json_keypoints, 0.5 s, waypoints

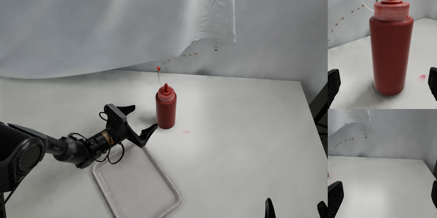R 182 -291 227, 99 4 -10, 4 -100 5, 100. L 447 84 112, 77 -61 -21, -62 -78 0, 100. Camera 14 -36 743, 60 7 -80, 12 -99 0
{"right": {"points": [63.2, -295.6, 238.9, 179.9, -231.4, 223.4, 185.0, -350.9, 229.7]}, "left": {"points": [355.4, 156.8, 138.0, 410.1, 37.0, 112.5, 484.4, 130.9, 112.1]}}

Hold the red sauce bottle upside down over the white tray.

{"left": {"points": [357.3, 153.3, 140.3, 411.8, 33.0, 117.1, 486.6, 126.6, 116.7]}}
